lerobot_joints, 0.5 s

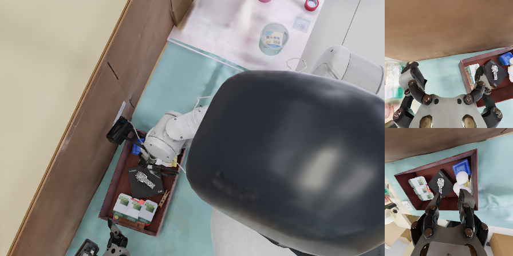R joints -73 -82 49 -105 -80 51 87, 341 -13 141, 27 18 -95, -10 -97 -21, 43. L joints 116 -82 -91 -122 83 -4 -31, 361 256 182, 82 -9 -57, -13 -99 -2, 120. Camera 162 71 1287, 8 -18 -98, -91 -41 0
{"right_j1.pos": -73.2, "right_j2.pos": -81.7, "right_j3.pos": 49.2, "right_j4.pos": -104.9, "right_j5.pos": -79.6, "right_j6.pos": 51.4, "right_j7.pos": 87.1, "right_grip.pos": 36, "left_j1.pos": 116.3, "left_j2.pos": -81.8, "left_j3.pos": -90.6, "left_j4.pos": -121.9, "left_j5.pos": 83.0, "left_j6.pos": -4.2, "left_j7.pos": -31.1, "left_grip.pos": 100}

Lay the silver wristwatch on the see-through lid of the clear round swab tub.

{"right_j1.pos": -75.3, "right_j2.pos": -95.6, "right_j3.pos": 50.3, "right_j4.pos": -92.2, "right_j5.pos": -88.7, "right_j6.pos": 53.2, "right_j7.pos": 82.0, "right_grip.pos": 35, "left_j1.pos": 116.3, "left_j2.pos": -81.8, "left_j3.pos": -90.6, "left_j4.pos": -121.9, "left_j5.pos": 83.0, "left_j6.pos": -4.2, "left_j7.pos": -31.1, "left_grip.pos": 100}
